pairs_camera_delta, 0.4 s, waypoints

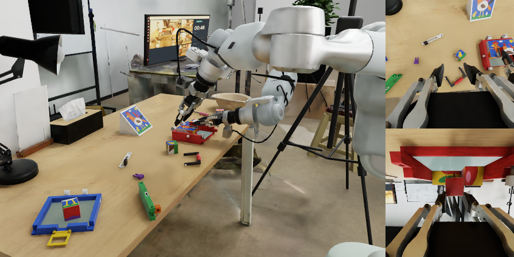R 17 -28 1322, -88 10 47, -42 31 -85, 38. L -39 -23 1088, -44 71 54, 46 -34 82, 46. Camera 484, 0 -94 -33

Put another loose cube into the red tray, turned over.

R: position x=+0 y=+9 z=+3 rotation rx=-0.6 ry=+0.4 rz=-0.1 grip=-11 | L: position x=+0 y=+0 z=+0 rotation rx=+0.0 ry=+0.0 rz=+0.0 grip=+1
